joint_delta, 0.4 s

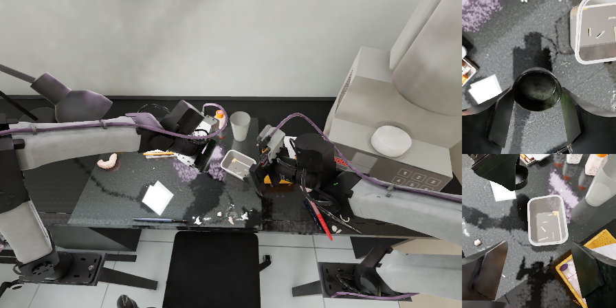R joints 41 76 32 20 -13 -7, 262 -122 121, 52 77 -38, 83 -55 2, 87. L joints -49 114 84 -29 -4 -12, 311 50 66, 39 -35 -85, -60 -80 6, 61. Camera -61 -81 645, 57 5 -82, 4 -100 -3

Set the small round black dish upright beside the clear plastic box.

R492531499477503383501 L499560512459474485484
